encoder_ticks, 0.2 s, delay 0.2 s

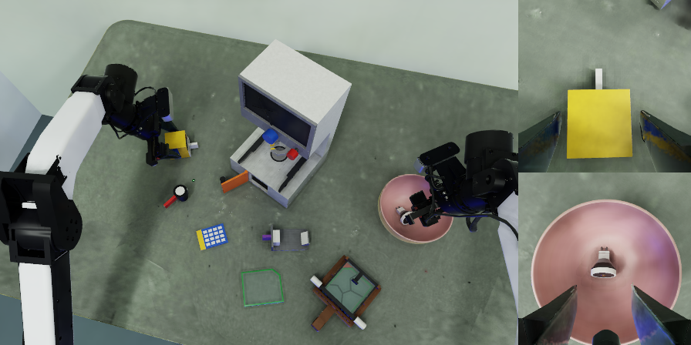R joints 5 122 110 -64 -9 -32, 469 -242 109, 19 16 -97, 61 -79 -1, 41. L joints 8 141 123 -63 29 74, 519 300 37, 18 -45 -87, -92 -38 1, 64. Camera 159 7 787, 40 10 -91, 24 -97 -1
2106,3433,3304,1319,1947,1682,41,2142,3651,3453,1326,2376,2894,64

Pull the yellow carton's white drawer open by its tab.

2108,3426,3295,1329,1940,1682,40,2143,3649,3447,1331,2374,2888,60
